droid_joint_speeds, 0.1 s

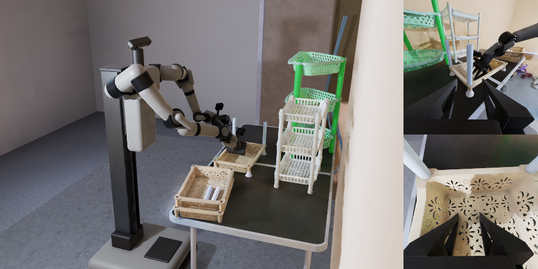R joints -28 -15 -57 -51 2 22 -30, 445 264 18, 10 71 -69, 99 -13 1, 41. L joints -2 84 -56 -82 94 -71 -65, 328 387 128, 74 -67 0, -67 -74 0, 51. Camera 918 -1653 842, -32 88 -34, 94 34 0

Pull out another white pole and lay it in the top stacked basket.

[0.00, -0.01, 0.01, -0.01, -0.01, 0.01, -0.01, 0.53, -0.08, 0.01, -0.01, -0.03, -0.07, 0.09, 0.06, 0.42]
